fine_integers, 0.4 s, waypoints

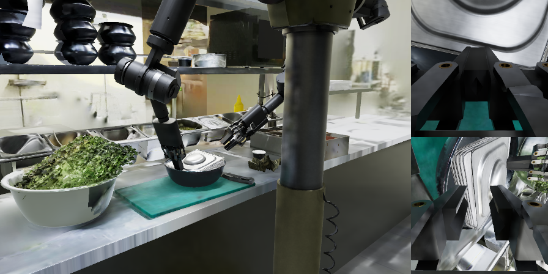R 344 17 159, 28 75 -60, -1 63 78, 22. L 376 232 98, 9 -37 -92, -97 -26 1, 0. Camera -590 922 444, 75 -63 -19, -65 -76 0
34447,1706,15911,1584,25969,12453,2232,37648,23209,9750,22764,-17392,4465,0

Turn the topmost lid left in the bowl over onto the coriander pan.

34409,1708,15912,1616,25963,12439,2392,38085,23421,9719,22853,-17437,4388,0
